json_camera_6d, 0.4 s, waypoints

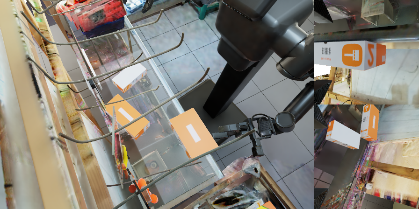R -121 -447 980, -45 86 25, -84 -50 21, 103. L 260 135 958, -99 10 -4, -1 -39 -92, 102. Camera 956, 0 -40 -92
{"right": {"position": [-0.121, -0.447, 0.980], "rotation": [-0.303, 0.114, -0.946, -0.841, -0.499, 0.209], "gripper": 0.103}, "left": {"position": [0.260, 0.135, 0.958], "rotation": [0.103, 0.915, -0.390, -0.005, -0.391, -0.920], "gripper": 0.102}}

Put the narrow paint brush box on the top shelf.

{"right": {"position": [-0.135, -0.376, 0.960], "rotation": [-0.234, 0.025, -0.972, -0.869, -0.453, 0.198], "gripper": 0.103}, "left": {"position": [0.229, 0.136, 0.952], "rotation": [0.119, 0.914, -0.388, 0.004, -0.391, -0.920], "gripper": 0.049}}
